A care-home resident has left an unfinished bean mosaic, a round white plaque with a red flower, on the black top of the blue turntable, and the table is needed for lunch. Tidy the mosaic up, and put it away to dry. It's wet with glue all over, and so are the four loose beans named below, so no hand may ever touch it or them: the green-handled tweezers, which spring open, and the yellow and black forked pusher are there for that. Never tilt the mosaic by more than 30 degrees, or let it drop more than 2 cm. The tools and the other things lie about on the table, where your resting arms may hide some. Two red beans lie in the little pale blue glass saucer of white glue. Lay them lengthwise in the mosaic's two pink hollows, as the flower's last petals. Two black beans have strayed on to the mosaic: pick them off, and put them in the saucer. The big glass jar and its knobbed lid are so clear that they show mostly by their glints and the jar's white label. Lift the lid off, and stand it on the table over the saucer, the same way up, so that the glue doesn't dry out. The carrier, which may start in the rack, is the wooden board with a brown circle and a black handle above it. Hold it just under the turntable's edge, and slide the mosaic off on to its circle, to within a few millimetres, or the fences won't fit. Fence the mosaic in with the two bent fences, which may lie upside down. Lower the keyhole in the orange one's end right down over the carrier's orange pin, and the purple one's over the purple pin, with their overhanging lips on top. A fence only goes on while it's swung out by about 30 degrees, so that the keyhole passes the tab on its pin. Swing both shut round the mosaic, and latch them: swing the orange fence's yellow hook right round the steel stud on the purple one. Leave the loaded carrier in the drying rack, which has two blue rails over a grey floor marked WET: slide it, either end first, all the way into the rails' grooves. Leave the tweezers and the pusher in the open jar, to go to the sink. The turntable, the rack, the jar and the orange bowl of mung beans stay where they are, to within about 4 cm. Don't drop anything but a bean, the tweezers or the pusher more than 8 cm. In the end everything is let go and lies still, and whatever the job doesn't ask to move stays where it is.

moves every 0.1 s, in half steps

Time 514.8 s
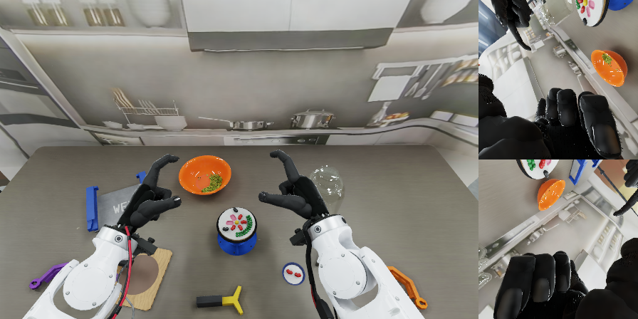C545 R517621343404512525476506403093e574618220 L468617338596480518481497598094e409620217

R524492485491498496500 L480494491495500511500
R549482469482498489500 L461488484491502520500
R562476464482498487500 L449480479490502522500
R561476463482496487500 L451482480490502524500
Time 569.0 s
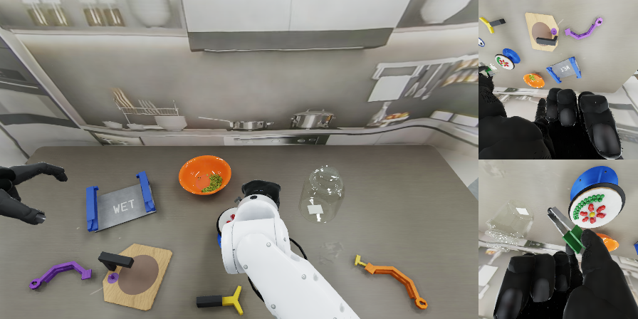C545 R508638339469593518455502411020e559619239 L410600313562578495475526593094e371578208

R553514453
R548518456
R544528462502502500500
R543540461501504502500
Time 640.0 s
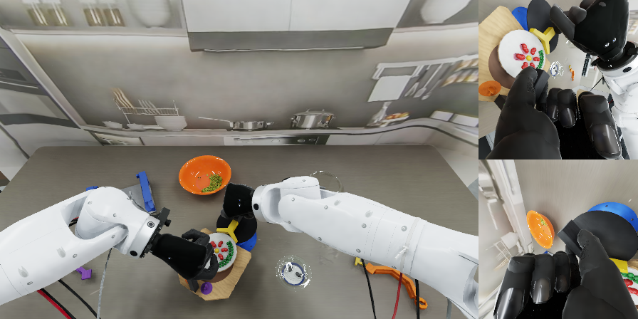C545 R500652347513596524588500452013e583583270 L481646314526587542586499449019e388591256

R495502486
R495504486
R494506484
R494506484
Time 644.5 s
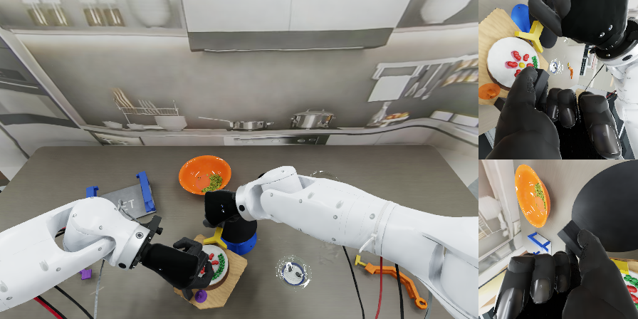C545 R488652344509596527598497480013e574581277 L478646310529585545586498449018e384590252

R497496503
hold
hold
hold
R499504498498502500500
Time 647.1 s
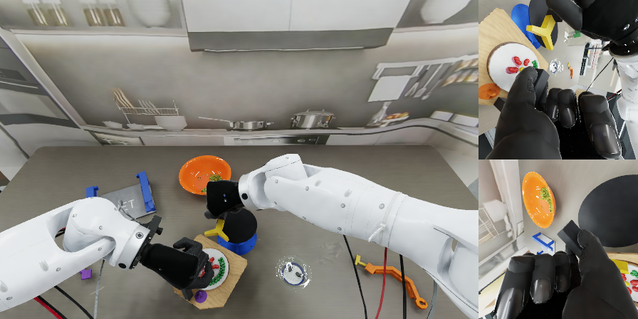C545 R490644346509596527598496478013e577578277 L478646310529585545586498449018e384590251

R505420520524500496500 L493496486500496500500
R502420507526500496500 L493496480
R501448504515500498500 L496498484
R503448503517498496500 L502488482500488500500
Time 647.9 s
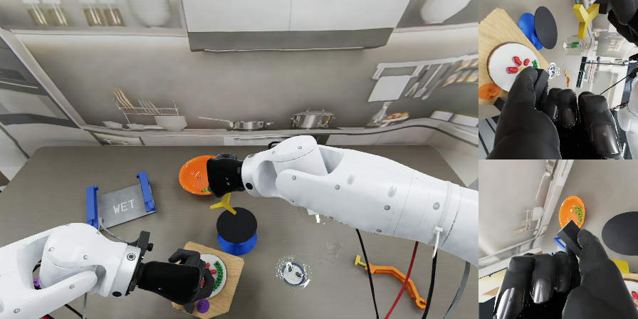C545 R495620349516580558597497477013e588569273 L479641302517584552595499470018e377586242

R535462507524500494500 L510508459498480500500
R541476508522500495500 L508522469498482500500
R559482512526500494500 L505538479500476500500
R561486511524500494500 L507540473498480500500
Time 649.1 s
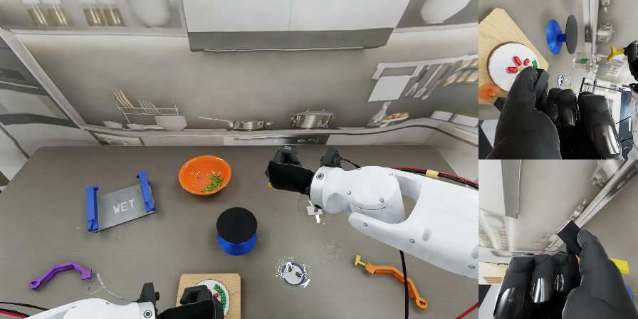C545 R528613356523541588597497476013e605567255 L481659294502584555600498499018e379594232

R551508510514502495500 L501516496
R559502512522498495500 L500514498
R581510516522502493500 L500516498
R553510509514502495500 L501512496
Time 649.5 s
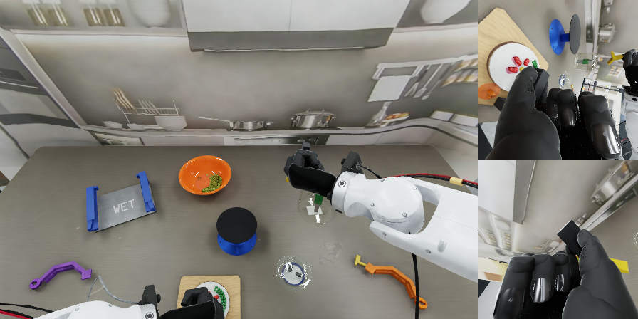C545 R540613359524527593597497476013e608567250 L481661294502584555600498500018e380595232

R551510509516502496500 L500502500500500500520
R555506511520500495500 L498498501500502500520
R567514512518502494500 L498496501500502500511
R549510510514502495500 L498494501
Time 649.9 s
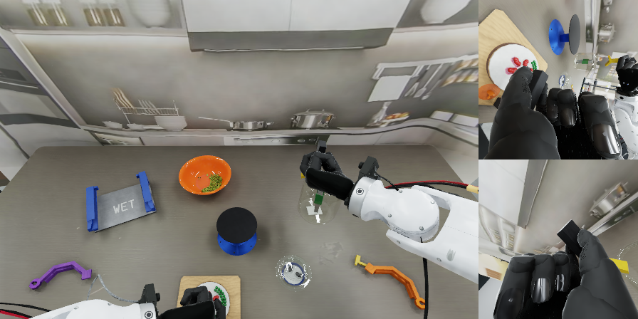C545 R550614361525514596597497475013e609567248 L480660294503584555600497499032e380594232

R539516508514502495500
R530518505513500497500
R524524504509500498500
R518518502509500498500
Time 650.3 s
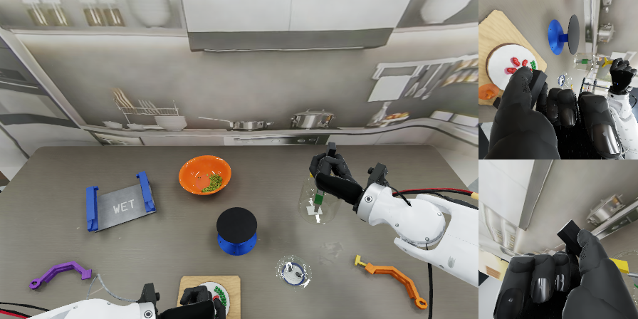C545 R555616362525505597597498475013e608569248 L480660295503584555600498499032e380594233

R514514503507500498500
R512514503505500497500
R512512503507500498500
R512512501507500498500
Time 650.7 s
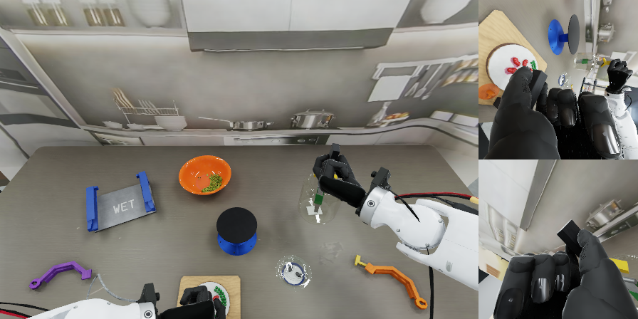C545 R558618363526499597597498474013e608570249 L480660294503584555600498499032e379594233

R510512500505500497500
R504508501
R500506500
hold
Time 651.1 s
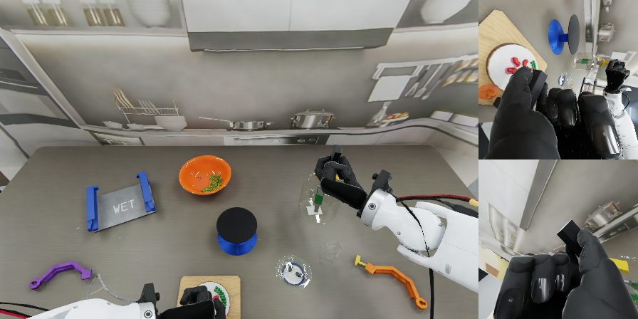C545 R559619363526497597597497474013e607571249 L480660294503584555600498499032e379594233

hold
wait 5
R500520502
R500536502498502501500
R500538498
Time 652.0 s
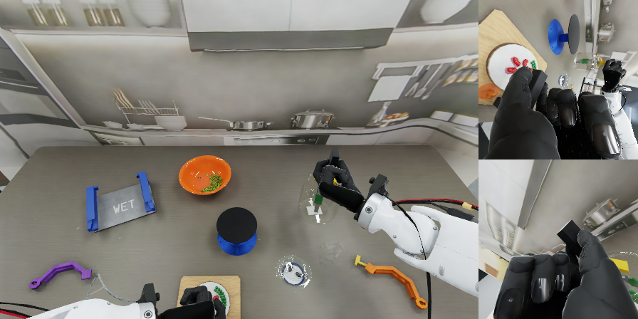C545 R559623363526498597596498474013e606573251 L480660294503584555600498499032e379594233

R500530498
R500526500
R500526500
R500520500
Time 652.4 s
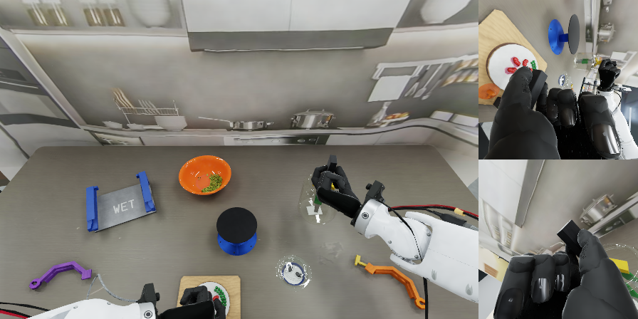C545 R559628363526499596596498474013e604575252 L480660294503584555600498499032e379594233

R500518498
R500516498
R501506496500500500521
R501494494500500500521
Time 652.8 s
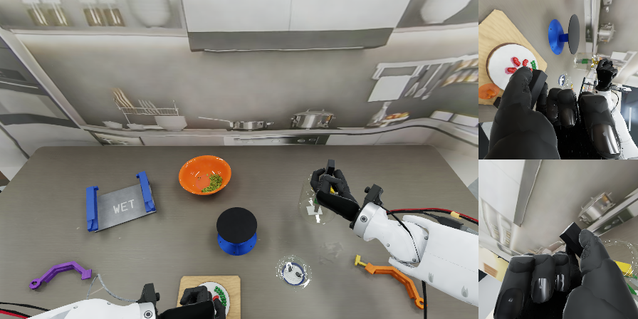C545 R559630362526499596596498474022e604576252 L480660294503584555600498499032e379594233

R501492494500500500510
R502494499
R500496500
R500496500
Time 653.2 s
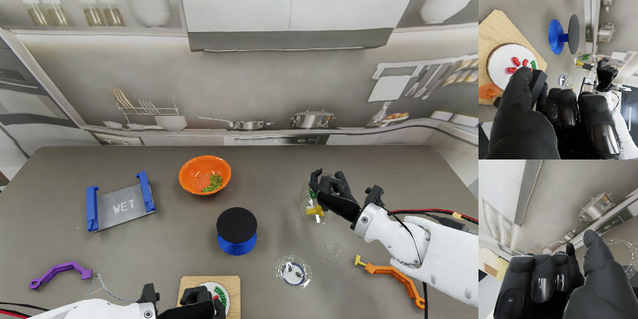C545 R559630362526499597596498474028e604576252 L480660294503584555600498499032e379594233

R501496502
R501496502
hold
hold
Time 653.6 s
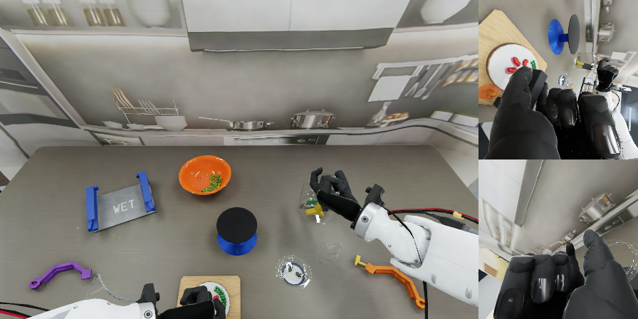C545 R559629362526498596596498474028e604576252 L480660294503584555600498499032e379594233

hold
hold
hold
R500464500 L500466502
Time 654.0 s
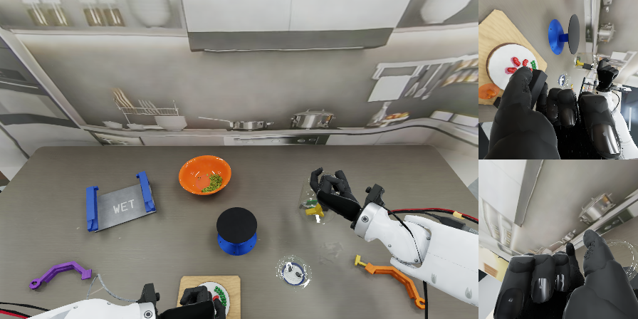C545 R559629362526499596596497474028e605575251 L480659294502584554600498499032e379593232

R500430500 L500430502
R500440502 L498410508502492499500
R498476501 L494416509501488496500
L495440505501490496500
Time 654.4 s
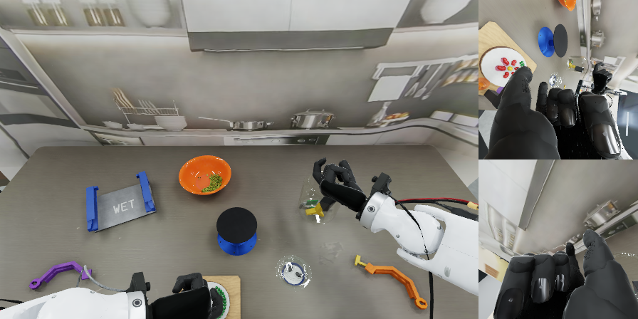C545 R559620362526498596596498474028e607571249 L479645295500584554600497504032e376588232

L485464511499480494500
L474480514494468490500
L469486517495464488500
L469488515495462488500
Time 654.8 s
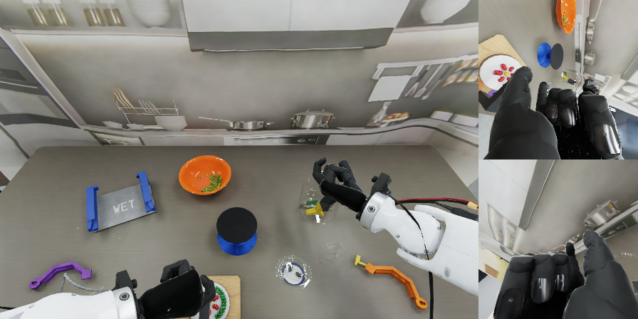C545 R559620362526498596596498474028e607571249 L474641298494586551596491527032e374586229

L470492513495462488500
L470492513495464488500
L469496515495464488500
L469496517495462488500
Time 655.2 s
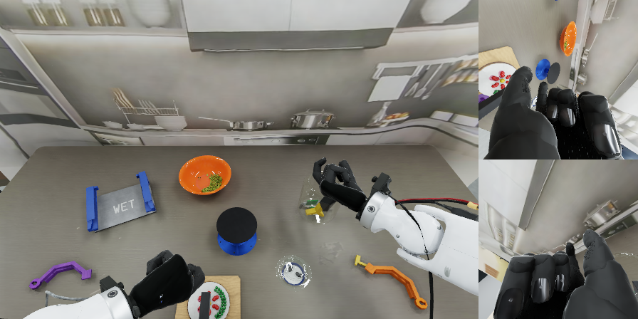C545 R559620362526498596596498474028e607572249 L467640302488589545584485552032e374586226

L471496516495462488500
L474494514495462488500
L471496516495462488500
L471496516495464488500
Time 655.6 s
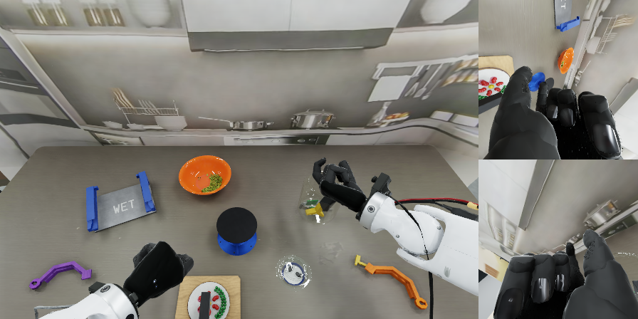C545 R559620362526498596596498474028e607572249 L460639305483591537565482574032e375590225

L471496516495464488500
L471494516495462486500
L471494518495462486500
L471496518495462488500
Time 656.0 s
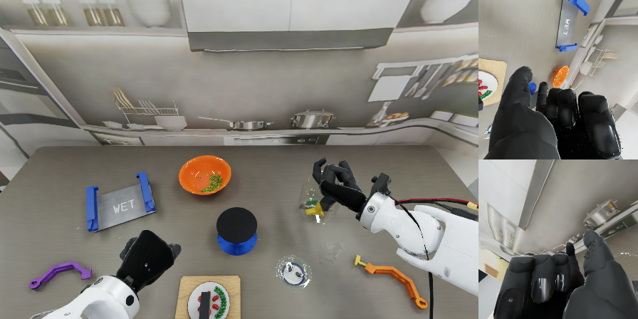C545 R559620362526498596596498474028e607572249 L454638309482594529541480589032e379595224

L471496518495462488500
L471498518493462488500
L469496519495462488500
L468496521497462489500e534538496
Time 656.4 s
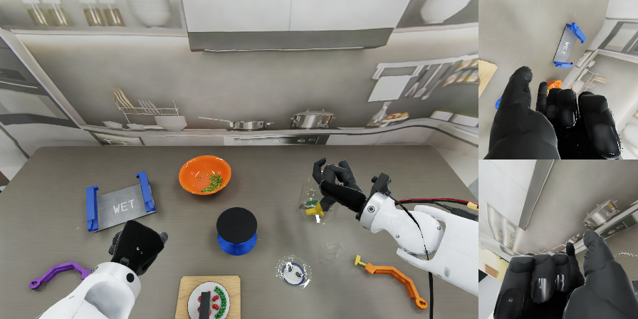C545 R559620362526498596596498474028e607572249 L448638312483596520515482597032e384601224

L468496521495462488500e537538499
L467498519495460486500
L464496522495460488500
L462498521495462488500
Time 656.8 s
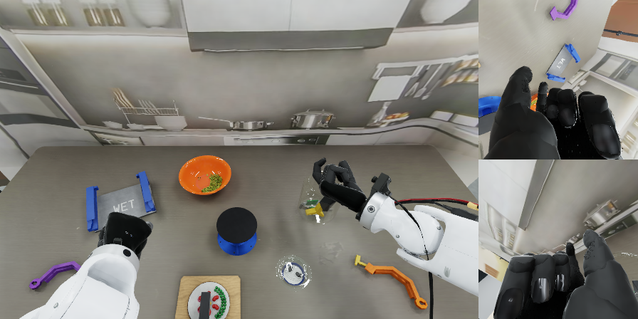C545 R559620362526498596596498474028e607572249 L441638316487598512486487598032e391608225

L455498524495462488500
L447502524494462490500
L437508524495476497500
L432514518494490501500e490494489
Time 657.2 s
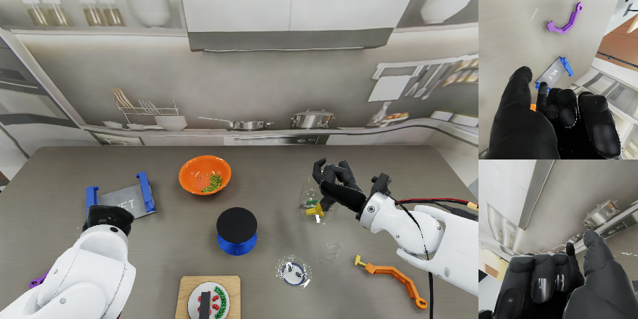C545 R559620362526498596596498474028e607572249 L430639320490599505467492594032e393609227

L424516514493494504500e482488483
L451512506495494503500
L452516505498512510500
L446524501497530514500
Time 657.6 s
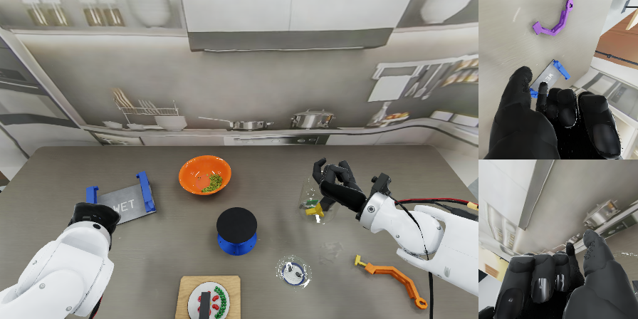C545 R559620362526498596596498474028e607572249 L420642322486599503473493596032e388605224

L435528494496534517500
L446524493498534516500
L453524490498534516500
L455526491496534516500
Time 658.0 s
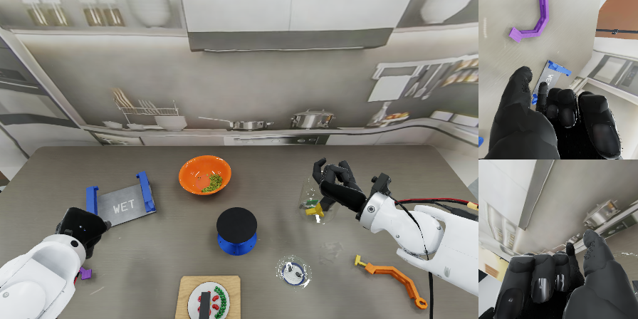C545 R559620362526498596596498474028e607572249 L411646321477597508500492600032e377591218

L455526491496534516500
L455526491498534516500
L455528491498536516500
L455530491496536516500
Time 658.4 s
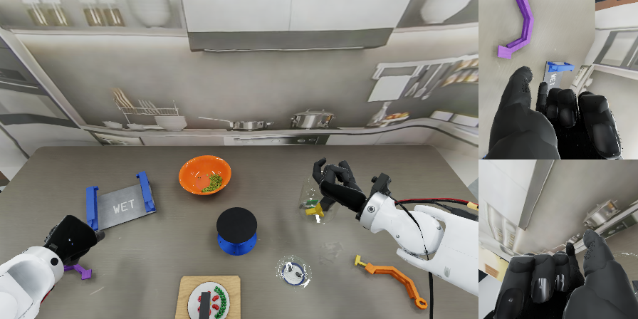C545 R559620362526498596596498474028e607572249 L404651320470594515528494596032e370579217

L455532491496534516500
L455534491498532516500
L468524494497518512500
L481528495497508505500
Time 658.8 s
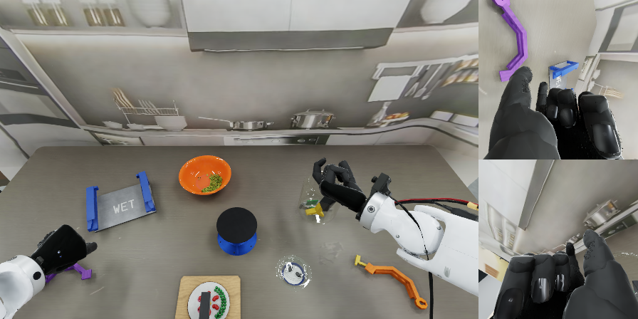C545 R559620362526498596596498474028e607572249 L397656319465592519545498589032e368572218

L492528498500508502500
L490530498
L492524500500504502500
L496518501
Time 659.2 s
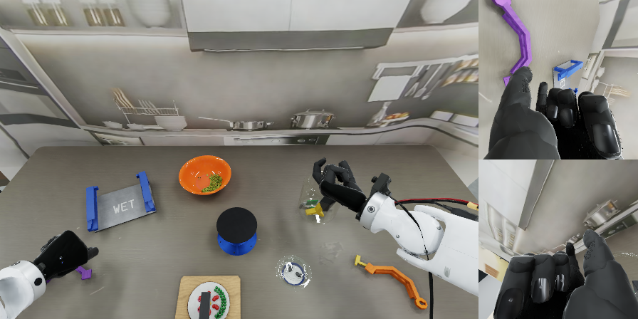C545 R559620362526498596596498474028e607572249 L396661319465591521549499587032e369576217

L494516499500502502500
L496514499
L496516499500502502500
L496516499501504502500
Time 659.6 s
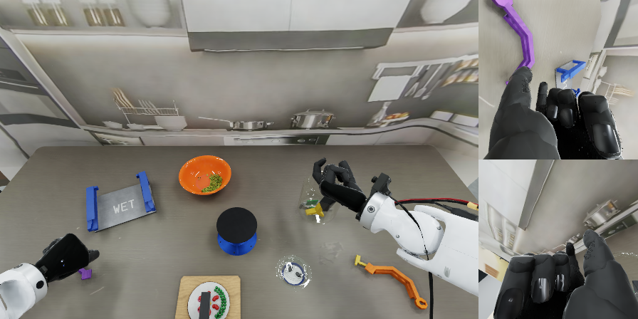C545 R559620362526498596596498474028e607572249 L396664319464591521551500586032e370578217

L496510499
L498504501
hold
hold
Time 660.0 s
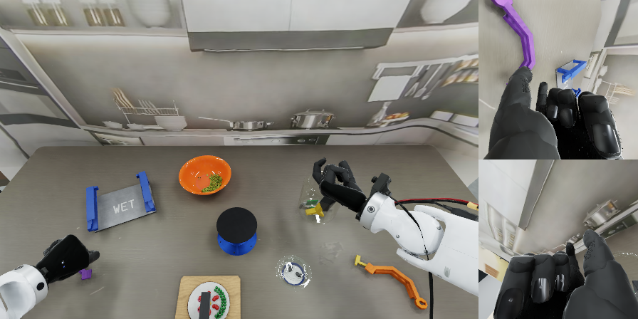C545 R559620362526498596596498474028e607572249 L395665319464591522551500586032e370579217

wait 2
L494524499
L488546497
L491548496
L496534499
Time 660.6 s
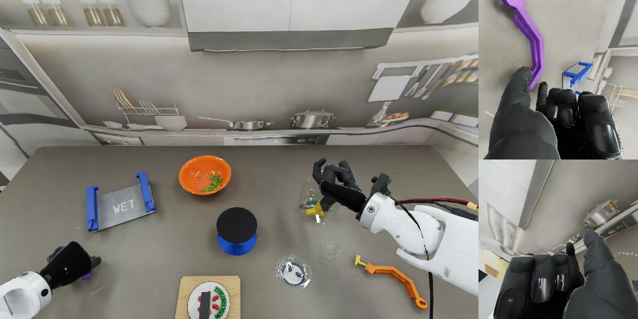C545 R559620362526498596596498474028e607572249 L394672319464590522552500586032e372584216

L506524499500498500479
L513522497498498500479
L511514499500498498481
L502504500500500500489
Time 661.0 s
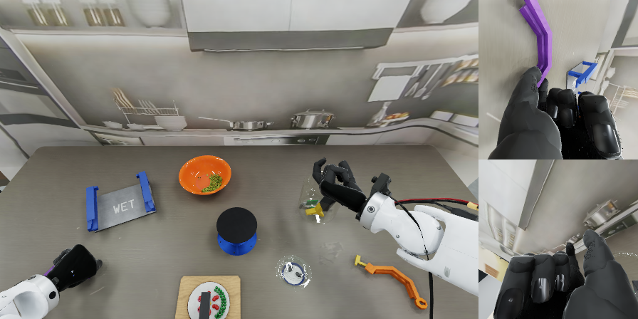C545 R559620362526498596596498474028e607572249 L396675319464591522551500586009e374588216

L498502500500500500495
L499502498500500500495
L499502498500500500495
L500482498
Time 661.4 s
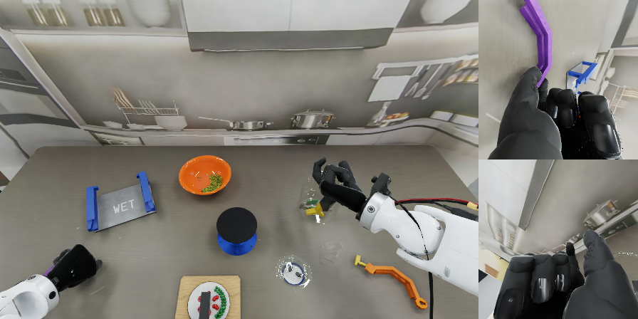C545 R559620362526498596596498474028e607572249 L396675318464591522551500586009e374587216

L500462498
L501446504
L501446504
L501466502
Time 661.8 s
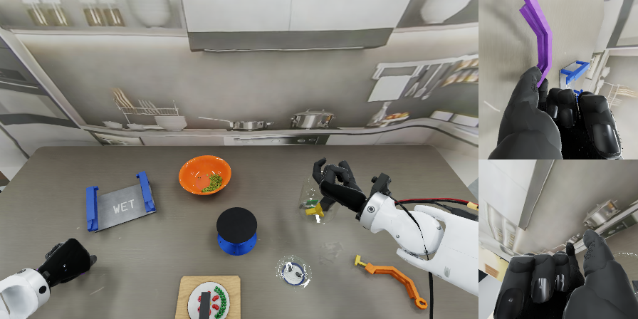C545 R559620362526498596596498474028e607572249 L395667318464591521551500586009e371580217

L501486502
hold
L501496502
L501496502
L501496502
L501496502
hold
